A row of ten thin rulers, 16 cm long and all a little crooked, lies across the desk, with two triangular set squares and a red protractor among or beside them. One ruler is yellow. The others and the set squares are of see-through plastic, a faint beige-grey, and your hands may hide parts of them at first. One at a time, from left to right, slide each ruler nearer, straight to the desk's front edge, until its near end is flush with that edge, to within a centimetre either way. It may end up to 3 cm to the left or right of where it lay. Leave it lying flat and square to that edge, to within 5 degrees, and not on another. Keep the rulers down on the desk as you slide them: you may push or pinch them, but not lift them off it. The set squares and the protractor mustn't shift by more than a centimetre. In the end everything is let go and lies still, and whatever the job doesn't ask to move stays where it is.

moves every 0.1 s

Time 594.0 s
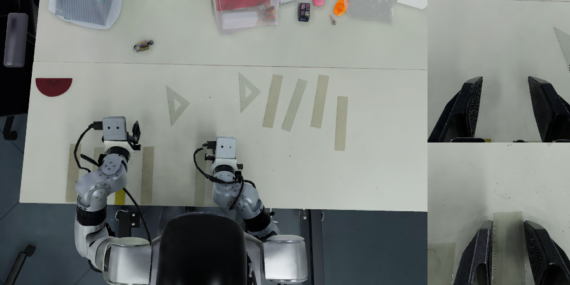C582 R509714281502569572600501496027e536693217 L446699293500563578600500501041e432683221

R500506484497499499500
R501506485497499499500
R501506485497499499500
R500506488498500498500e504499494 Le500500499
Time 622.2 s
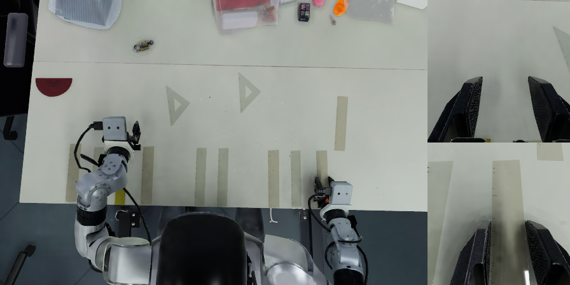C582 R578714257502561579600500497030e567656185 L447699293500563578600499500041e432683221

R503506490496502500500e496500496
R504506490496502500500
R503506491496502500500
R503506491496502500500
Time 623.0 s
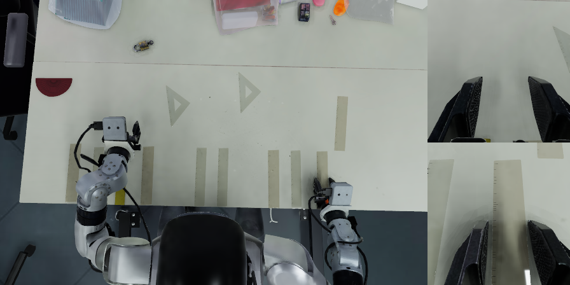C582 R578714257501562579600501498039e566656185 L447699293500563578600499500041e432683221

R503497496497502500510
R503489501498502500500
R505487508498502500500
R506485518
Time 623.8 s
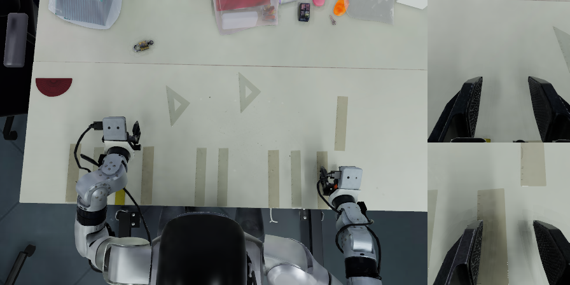C582 R583710265505567574600500493045e572654192 L447699293500563578600499500041e432683221

R515489536503503500500
R514490535503502500500
R513494530503503501500
R512496528503503501500
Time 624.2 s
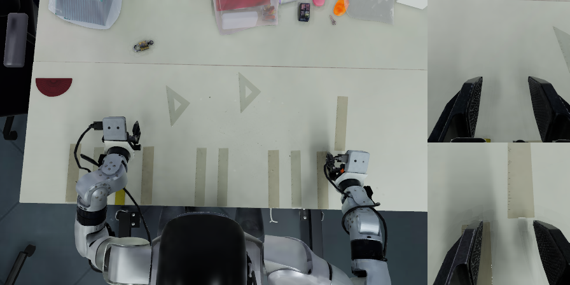C582 R587709275507567574600501491045e576656200 L447699293500563578600499500041e432683221

R512496529503502500500
R510496524
R509495521
R506494519503501500500
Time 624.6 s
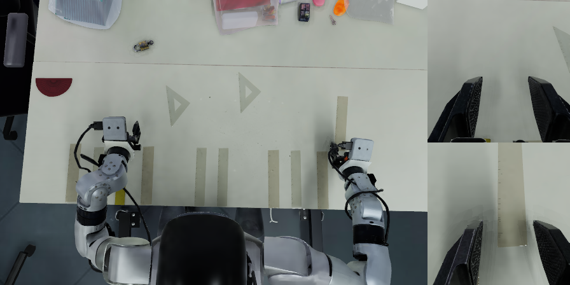C582 R590710281508567573599500489045e577659206 L447699293500563578600499500041e432683221

R505493518503501500500
R504492516504501500500
R504491516504500499500
R504491516504500499500
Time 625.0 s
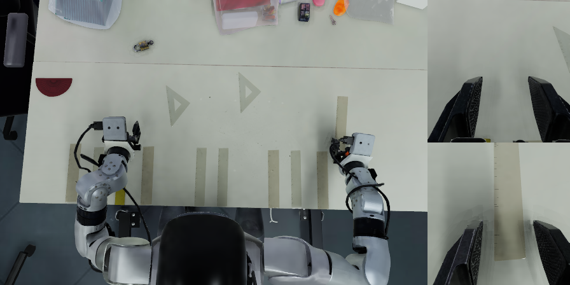C582 R592711284509568573599501487045e578660210 L447699293500563578600499500041e432683221

R504491516504500499500
R504490514504500499500
R502489512505499499500
R501489511505499499500
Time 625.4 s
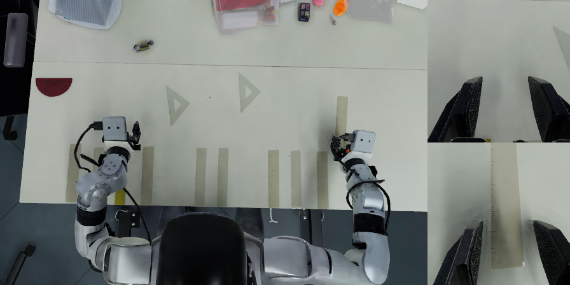C582 R592712285509569572599501486045e578660211 L447699293500563578600499500041e432683221

R501488511505499499500
R501487511505499499500
R500487511505499499500
R500489509505499499500
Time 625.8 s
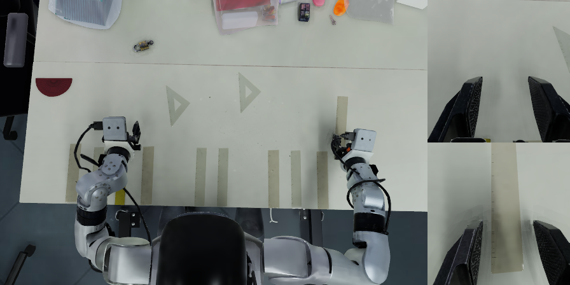C582 R593711286509568573599501487045e578660212 L447699293500563578600499500041e432683221

R500492507504500499500
R500495504
R500498502
hold
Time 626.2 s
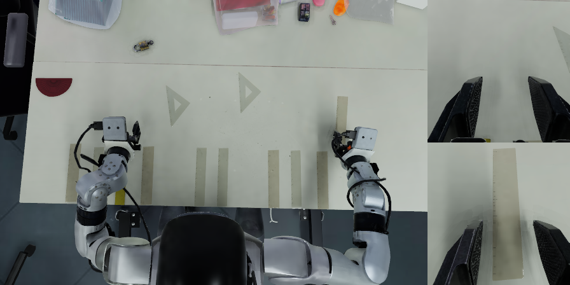C582 R592709288509565575599501487045e578660212 L447699293500563578600499500041e432683221

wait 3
R499507499
R499514499500499500500
R499519499
R500521497
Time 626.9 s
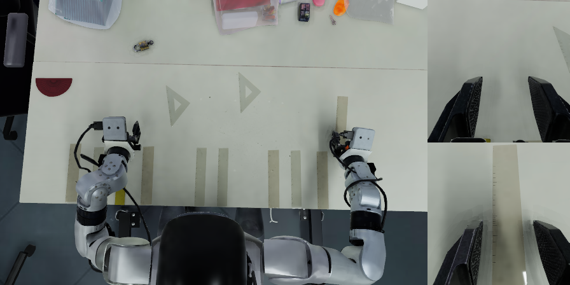C582 R592711289509564576599500487045e577662212 L447699293500563578600499500041e432683221

R500516497
R500511497
R499507497498499501482
R498506497498500501482
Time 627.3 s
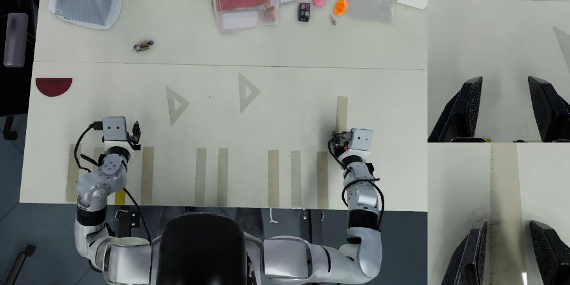C582 R593714289510564577599500487038e577664213 L447699293500563578600499500041e432683221

R497506496498500501489
R497506496
R497506496
R498506496
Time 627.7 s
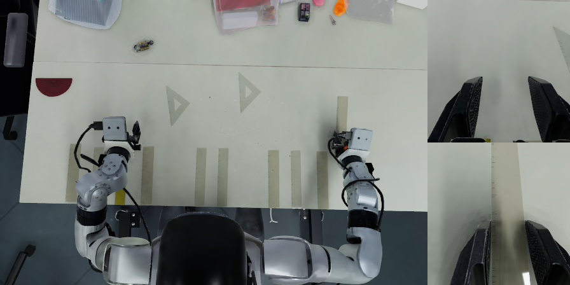C582 R593714289510563577599500488030e577664213 L447699293500563578600499500041e432683221

R498506491498499501507
R499506485
R499505474
R501504465498499501500
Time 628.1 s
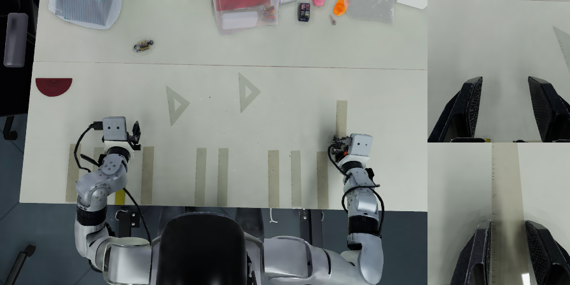C582 R593714284508563577599500489030e576663209 L447699293500563578600499500041e432683221

R501504458498498501500
R501504457
R500505464
R501504463498499500500
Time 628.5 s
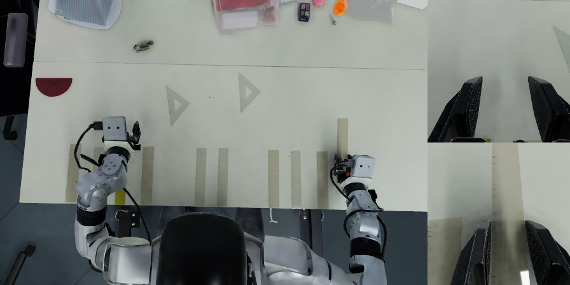C582 R593714272506562578600500492030e575659199 L447699293500563578600499500041e432683221

R502505459498498500500
R502505462497498500500
R502505465
R502506467497500500500
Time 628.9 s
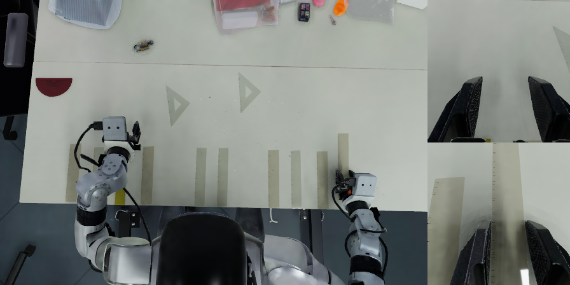C582 R593714261504562578600500494030e572656192 L447699293500563578600499500041e432683221

R502506468
R502505472
R502505477497500500500
R502506480497500500500
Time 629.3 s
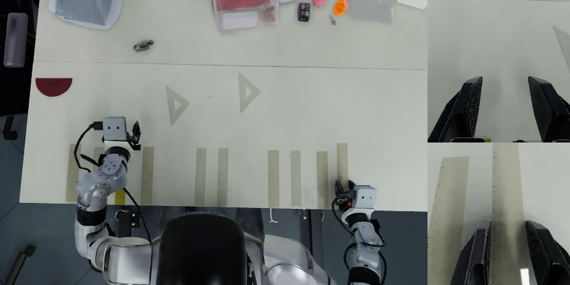C582 R592714255503562579600501496030e570655188 L447699293500563578600499500041e432683221

R502506481497501500500
R503505481496502500500
R503505481496502501500
R503506482496502501500
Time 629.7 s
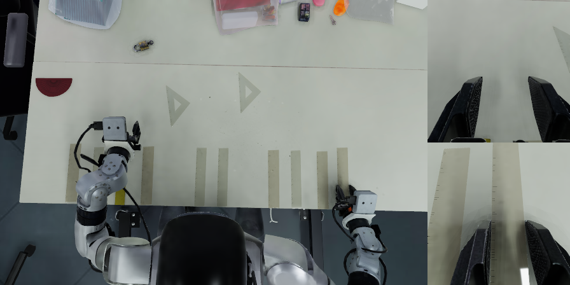C582 R592714252502562579600501496030e569654187 L447699293500563578600499500041e432683221

R502506482497502501500
R503506482497502500500
R503506485496501500500
R503506487496501500500
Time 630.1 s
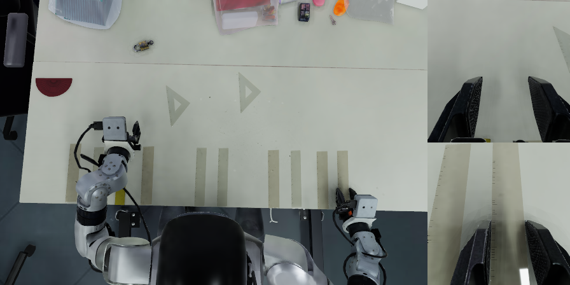C582 R592714250502561579600501497030e568654186 L447699293500563578600499500041e432683221

R503506488496502500500
R502506489496502500500
R502506489496502500500
R502506489496502500500
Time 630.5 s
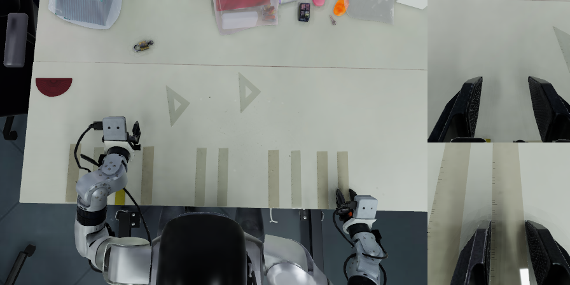C582 R592714249502561579600501497030e568654186 L447699293500563578600499500041e432683221

R502505492496502500500
R502505492497502500500
R502505492497502500500
R502505492497502501500
